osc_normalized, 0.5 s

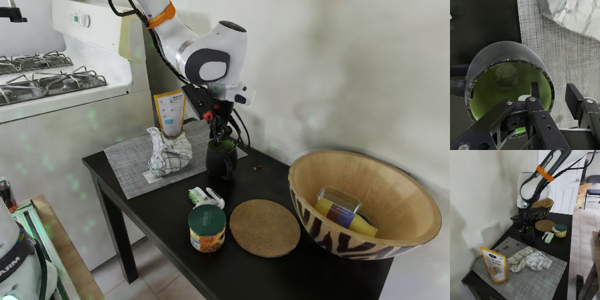R 568 73 109, 3 19 -98, 32 93 19, 35. Camera 92 -423 513, 61 58 -54, 71 -70 5

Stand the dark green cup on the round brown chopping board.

[0.003, 0.012, -0.057, -0.003, 0.004, -0.003, 0.23]
